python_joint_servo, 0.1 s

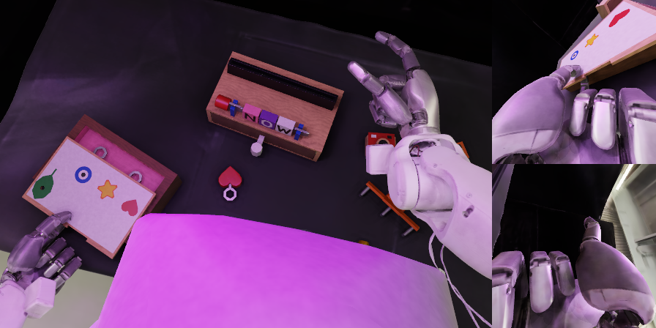R joints 64 -45 -3 86 -9 -30 24, 552 -84 186, 42 91 4, -82 35 45, 95, tips -63 -42 199, -64 -157 197, -26 -77 97, -6 -78 92, 12 -86 82. L joints 107 -109 -82 119 31 -6 27, 233 350 62, 94 -35 0, 0 0 -100, 3, tips -40 90 189, -40 103 190, -27 81 94, -5 83 90, 13 89 80. Camera 174 24 794, 27 6 -96, 21 -98 0
right.servo_j([1.118, -0.781, -0.050, 1.494, -0.159, -0.529, 0.418])
right.gripper.move(0.095)
right.move_thumb(-0.063, -0.042, 0.199)
right.move_index(-0.064, -0.157, 0.197)
right.move_middle(-0.026, -0.077, 0.097)
right.move_ring(-0.006, -0.078, 0.092)
right.move_little(0.012, -0.086, 0.082)
left.servo_j([1.873, -1.904, -1.428, 2.082, 0.549, -0.109, 0.464])
left.gripper.move(0.003)
left.move_thumb(-0.040, 0.090, 0.189)
left.move_index(-0.040, 0.103, 0.190)
left.move_middle(-0.027, 0.081, 0.094)
left.move_ring(-0.005, 0.083, 0.090)
left.move_little(0.013, 0.089, 0.080)

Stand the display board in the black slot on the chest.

left.servo_j([1.637, -1.986, -1.140, 2.199, 0.528, -0.161, 0.396])
left.gripper.move(0.000)
left.move_index(-0.040, 0.102, 0.190)
